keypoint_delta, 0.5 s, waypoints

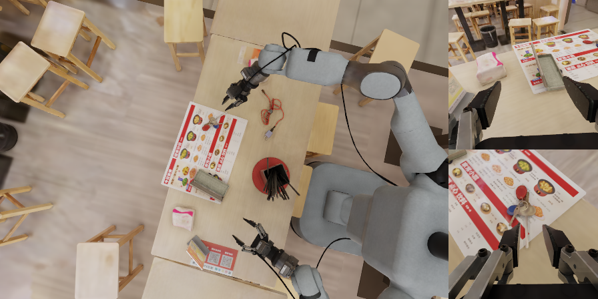R 5 1034 281, -54 77 -34, -53 1 85, 30. L 58 974 -228, -76 42 50, 55 0 84, 73. Camera 1142, 0 100 9, 100 0 0

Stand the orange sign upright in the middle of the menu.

R510468514503500496497500504 L500501501496499496502498503
